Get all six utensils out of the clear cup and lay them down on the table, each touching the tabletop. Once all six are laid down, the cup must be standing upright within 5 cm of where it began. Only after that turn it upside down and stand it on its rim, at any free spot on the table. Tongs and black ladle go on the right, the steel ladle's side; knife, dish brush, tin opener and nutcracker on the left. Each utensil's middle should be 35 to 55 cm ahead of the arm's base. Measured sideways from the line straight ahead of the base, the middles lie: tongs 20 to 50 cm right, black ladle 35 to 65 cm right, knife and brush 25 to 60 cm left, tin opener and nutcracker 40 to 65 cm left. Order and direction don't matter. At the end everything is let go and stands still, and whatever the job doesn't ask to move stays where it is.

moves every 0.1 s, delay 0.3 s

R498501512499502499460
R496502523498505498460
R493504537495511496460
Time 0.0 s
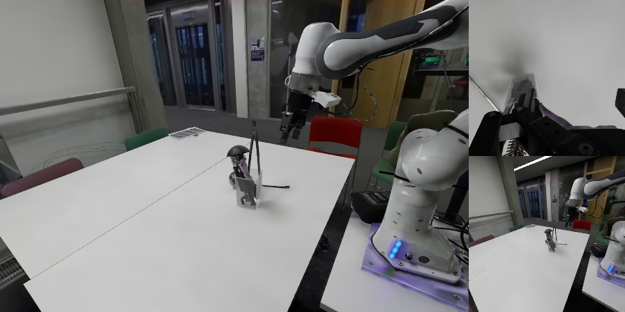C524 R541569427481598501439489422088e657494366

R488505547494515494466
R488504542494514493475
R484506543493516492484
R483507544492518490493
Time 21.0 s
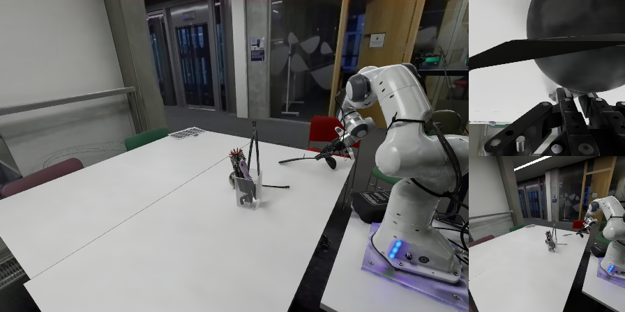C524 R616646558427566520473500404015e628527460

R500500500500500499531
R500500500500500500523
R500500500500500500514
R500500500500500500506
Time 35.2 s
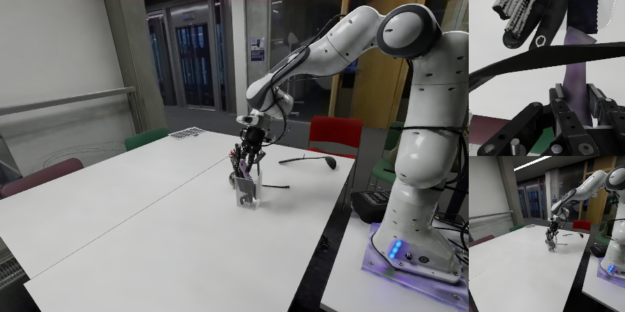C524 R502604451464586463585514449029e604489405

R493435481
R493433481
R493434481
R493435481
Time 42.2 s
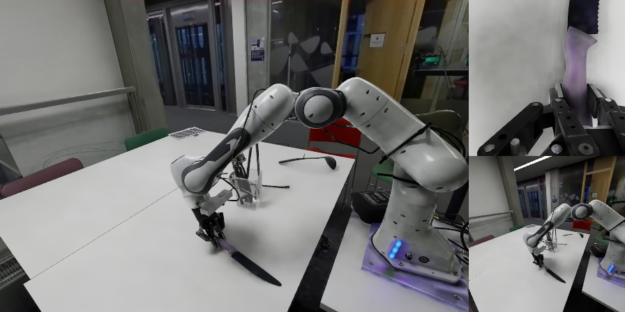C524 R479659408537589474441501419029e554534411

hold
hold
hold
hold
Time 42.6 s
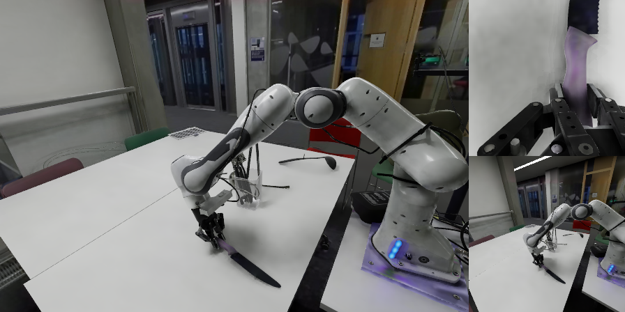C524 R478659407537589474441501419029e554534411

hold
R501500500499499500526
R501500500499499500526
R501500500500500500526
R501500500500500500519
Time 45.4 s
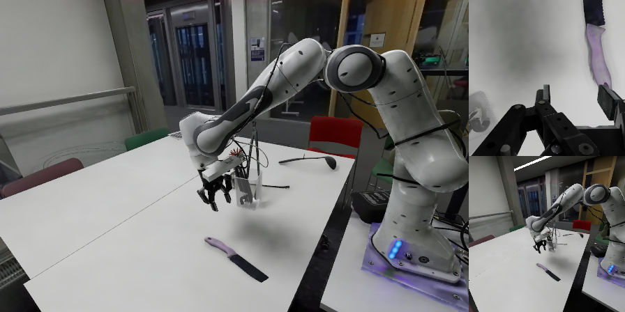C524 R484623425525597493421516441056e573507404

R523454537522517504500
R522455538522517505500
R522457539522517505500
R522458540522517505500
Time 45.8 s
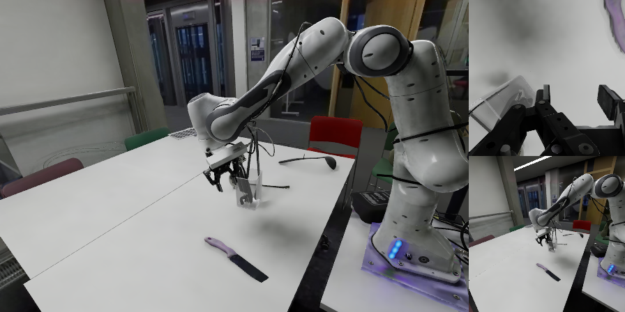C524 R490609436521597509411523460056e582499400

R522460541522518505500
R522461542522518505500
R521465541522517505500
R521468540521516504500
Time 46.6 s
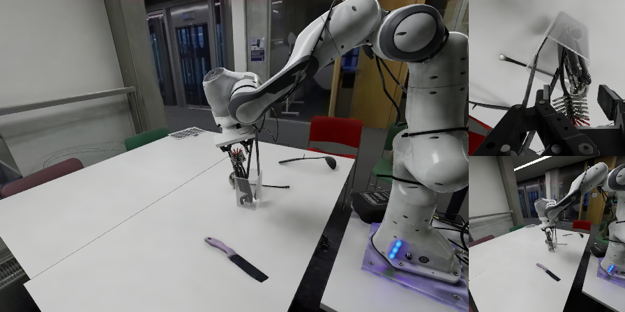C524 R502589461520590539402522501056e596491398

R518483534516512502500
R518485534516512502500
R517486533516512502500
R512489524512508501500
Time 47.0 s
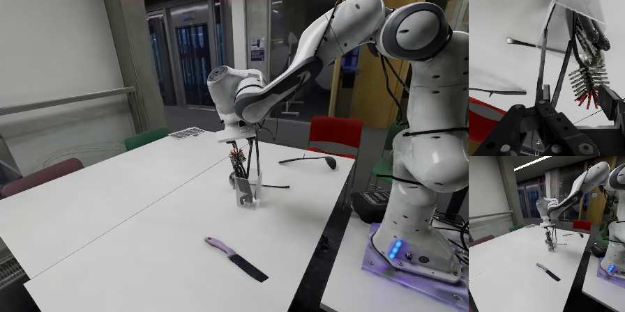C524 R506585471523585548403518514056e597491398

R510491521510507501500
R508493519510506501500
R507494519510506501500
R506494518509506501500
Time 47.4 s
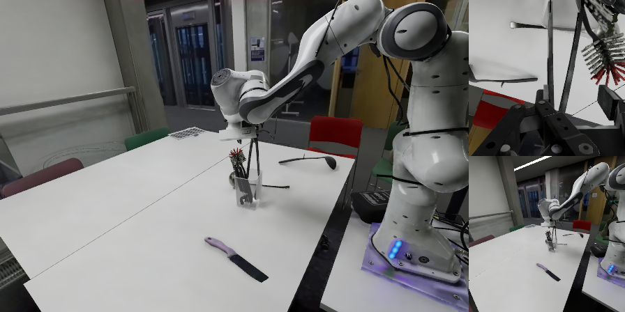C524 R511584478526580554404514525056e598490399

R504495516508505501500
R502495515507504501500
R501496515507503500500
R500496515507503500500
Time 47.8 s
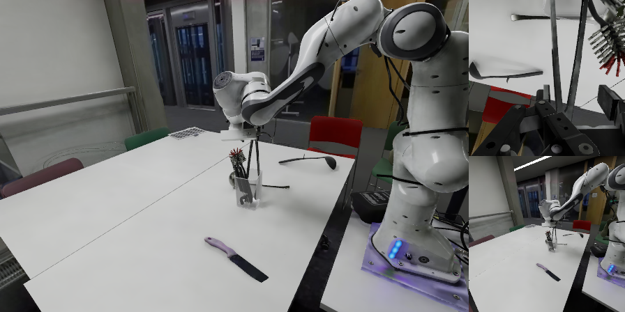C524 R514583482528577557406511531056e598490399

R500496516507503500500
R498497513507503500500
R497497511506502500500
R496496508505501500500
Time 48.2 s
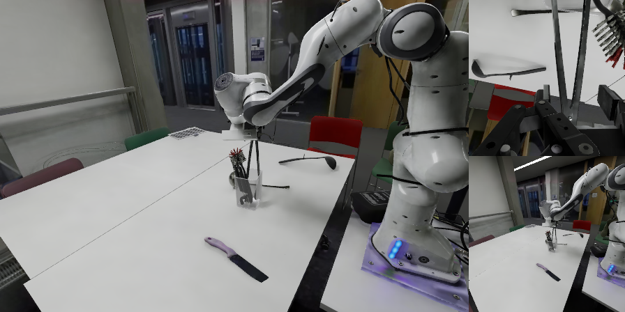C524 R516583485529576558407510534056e598490399

R495496507504500500500
R495495507504500500500
R495495507504500500500
R495496506503500500500
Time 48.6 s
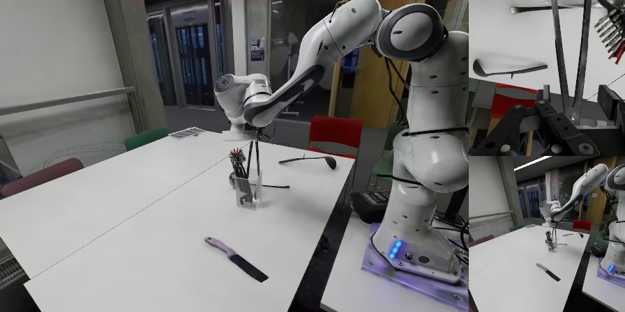C524 R516584486530575559407509535056e598491399

R495497504
R495498503
R496499502
R497499501
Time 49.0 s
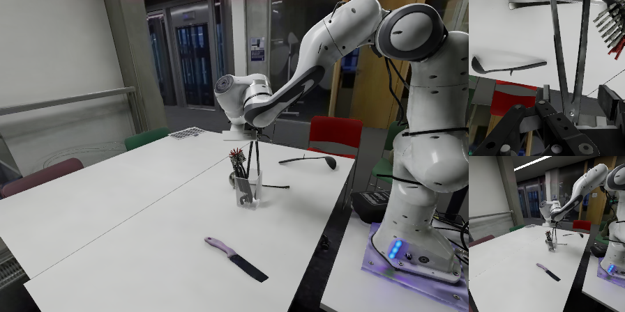C524 R516583487530573561407508535056e597491400

hold
hold
hold
R502500499
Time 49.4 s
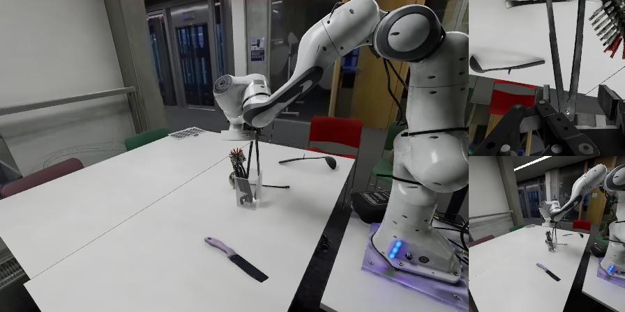C524 R514583487529573561407508535056e597491400

R502500499
R502500499
R502500499
R502500499
R502500499
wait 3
R504507506
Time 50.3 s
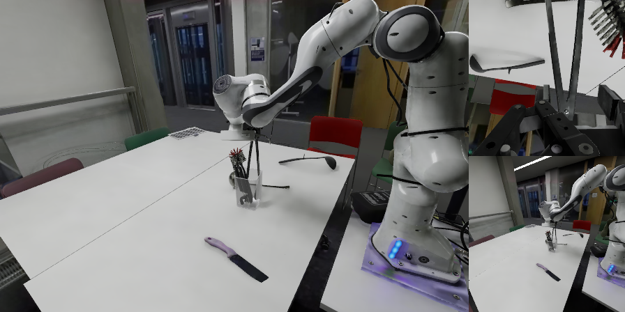C524 R515583488530573561407508536056e596491400

R507514511
R507515512
R506517514
R503516513501498502500
R501515513501497502500
R501514511501497503500
R500513510500498503500
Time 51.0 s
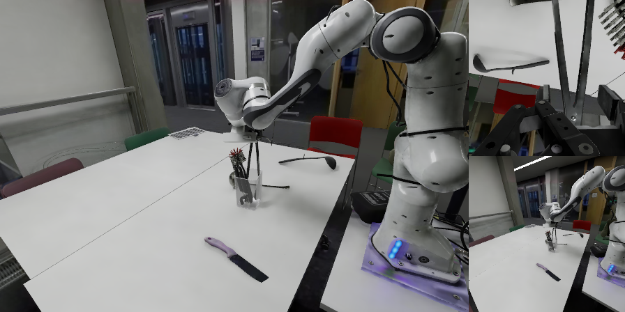C524 R518587491532572561408510537056e595492401

R500512509500498503500
R500511509500498503500
R500511509500498503500
R500510508500498503500
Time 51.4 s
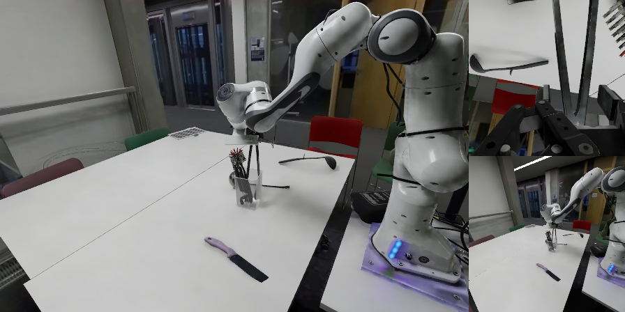C524 R519589493532572561407510536056e595492402

R499507506501498502500
R498505504501498502500
R497504503501498503500
R497504502500498503500
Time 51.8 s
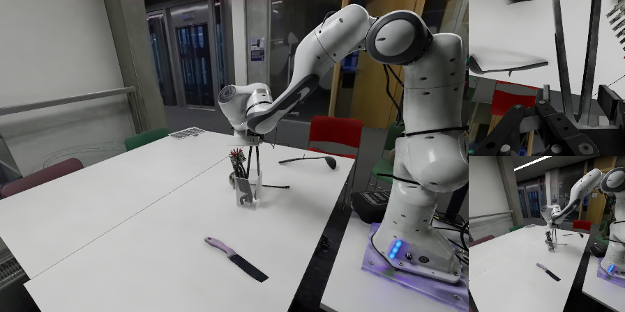C524 R520591495532572561407510536056e594493403

R497504502500498503500
R499503501
hold
hold
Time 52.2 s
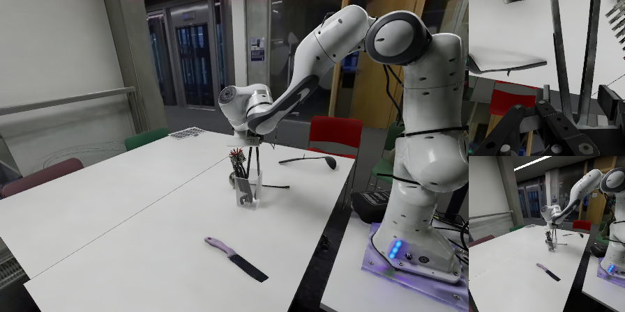C524 R519592495530573562407509535056e594493403

hold
R500498498
R500498499
R501498499
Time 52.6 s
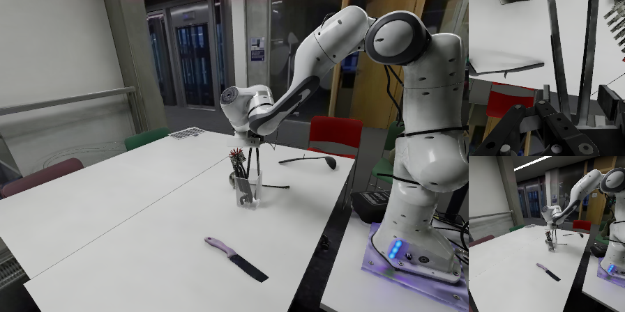C524 R519593496529573562407508535056e594493403

R501498499
R501498499
R501499499
hold
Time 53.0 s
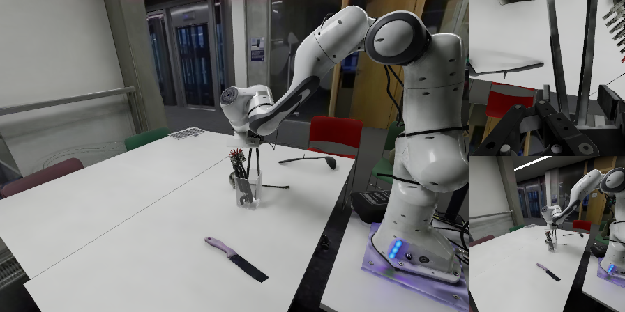C524 R518592496529573562406508535056e594493403

hold
hold
hold
hold
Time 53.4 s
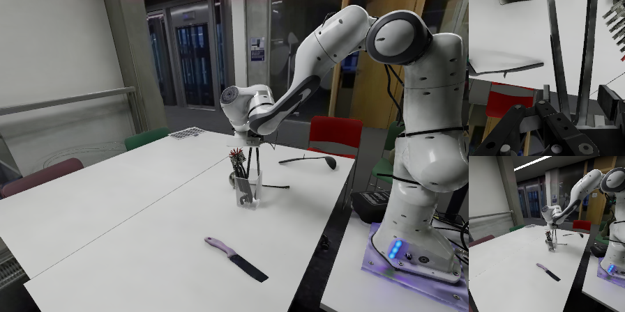C524 R519592495529573562406507535056e595492403

R500500500500500500460
R500500500500500500460
R500500500500500500460
R500500500500500500460
R500500500500500500465
R500499501500500500469
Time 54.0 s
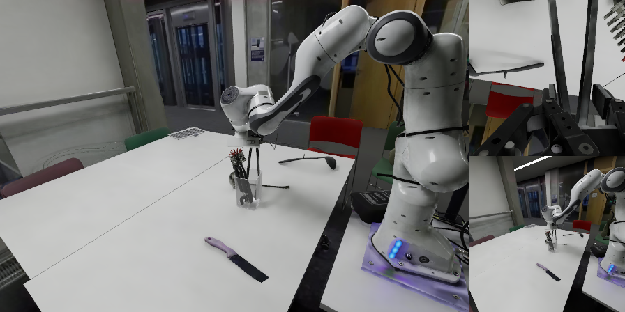C524 R519592495529573562406508535034e595492403

R500499501500500500469
R500498501500500500469
hold
hold
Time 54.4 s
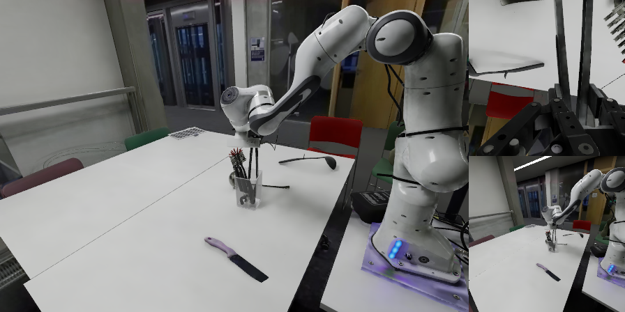C524 R519592495529573562406507535032e595492403

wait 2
R499495501
R499492502
R497478504
R496465507
R495450509
R496440510
R495436509498501498490
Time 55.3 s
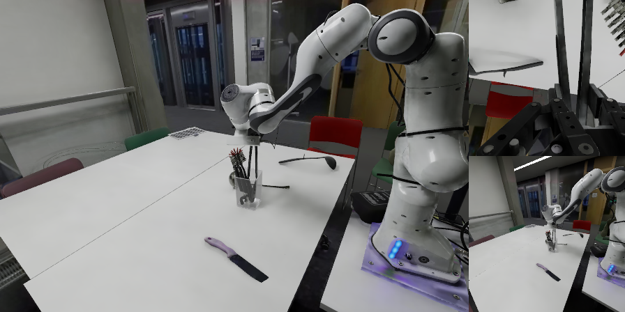C524 R518586497527573563406506534032e597491402

R495435509497501498490
R494436509497501498490
R493437509497501498490
R492438510497501498490
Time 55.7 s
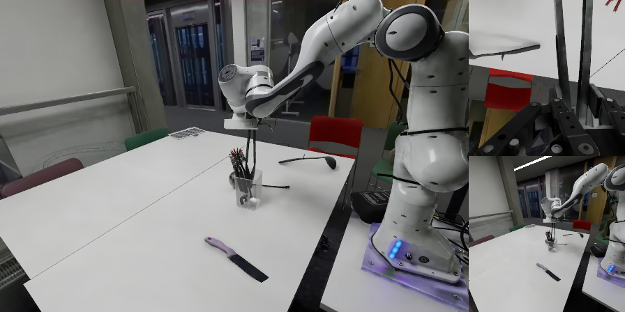C524 R517569500527572564406505534032e600490401

R491439510497501497490
R490439510497501497490
R489440510496501498490
R488462507496500498490
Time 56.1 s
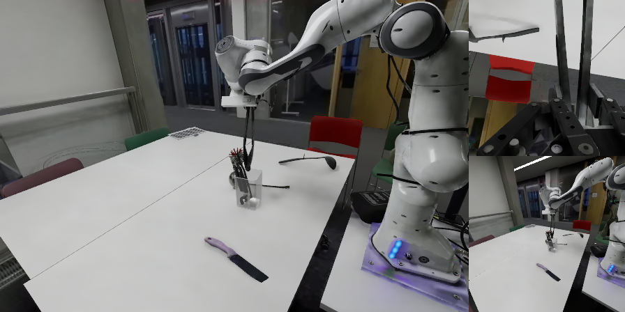C524 R516548503527571564406505535032e601490401

R488483505496500498490
R489502503496501497490
R490510502496501497490
R491510501497501497490
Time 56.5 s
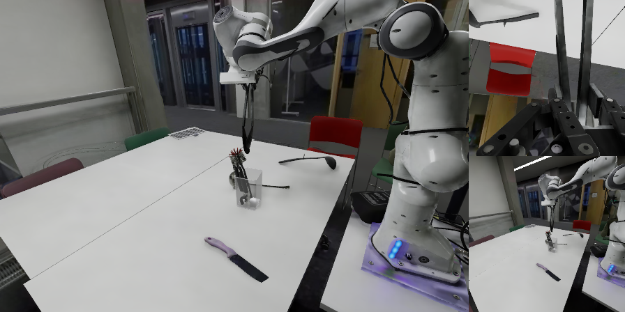C524 R515530505527572564406504534032e600490401

R492508501497500497490
R493505501497500498490
R495502500
R498499500
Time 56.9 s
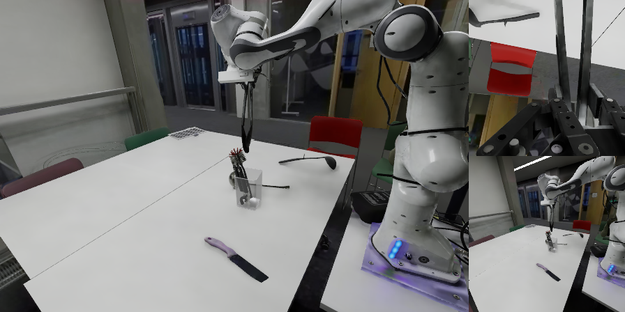C524 R514533506529572563407507535032e598491402

R500498499
R501498499
R501500498
R501501498
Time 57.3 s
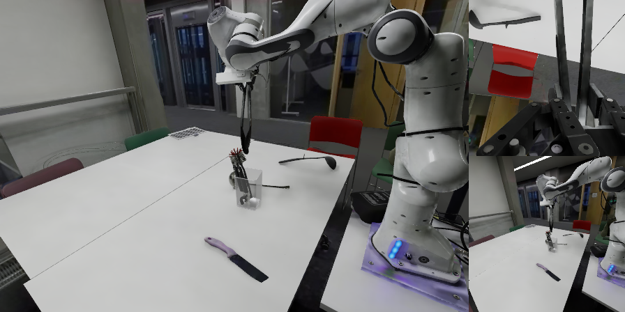C524 R513533506529573562407508535032e595492403

R502501499
R502501499
R502501499
R502501499
R502501499
R502501499
R502501499
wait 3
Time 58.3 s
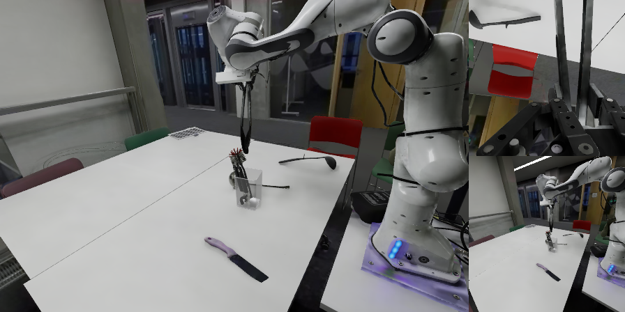C524 R513533506530573562407508535032e595492403

hold
hold
hold
hold
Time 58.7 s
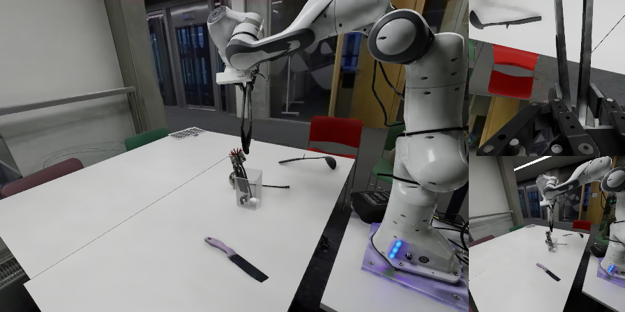C524 R513533506530573561407509535032e596492403

hold
R498500500
R502504513497497500490
R506508525493495499490
R511516535490492499490
R515523541488490498490
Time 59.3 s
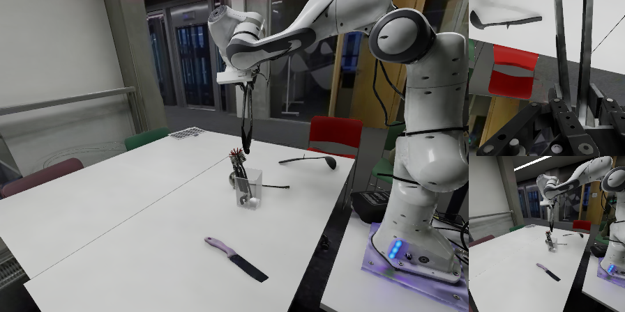C524 R514533506529573561407509535032e596492403

R514527542487489498490
R514533537486488497490
R513536533486488497490
R512538530487488497490
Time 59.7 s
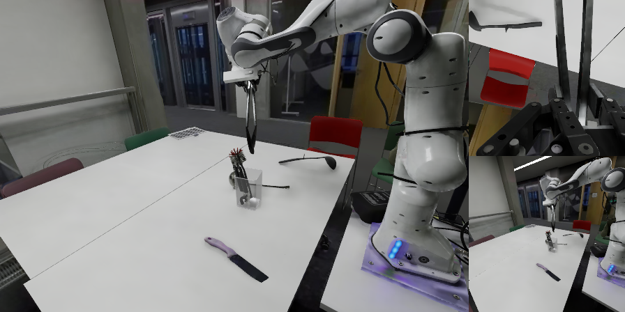C524 R520539516525581553404513525032e597492407

R513541527487488497490
R514542524487488497490
R515543523487488498490
R509531518491491498490
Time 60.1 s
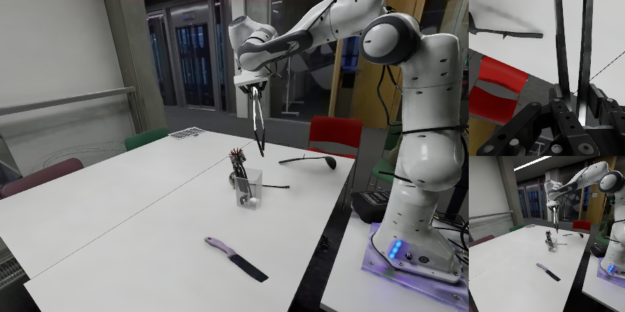C524 R526550524522587543402519512032e597493411

R509531516491491498490
R510534514490490498490
R512540515488489498490
R510531515491492499490
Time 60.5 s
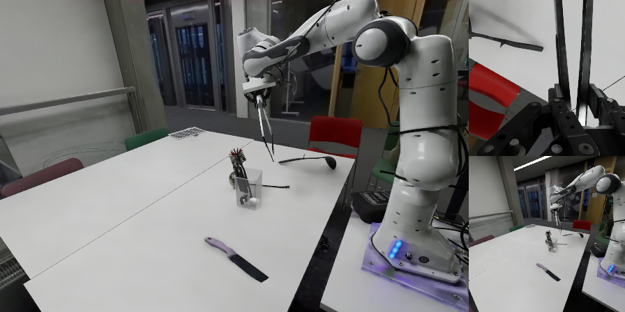C524 R531560528521591536402521503032e597495414

R511533515491492499490
R511536514490491499490
R513542514488489498490
R509533513491491498490
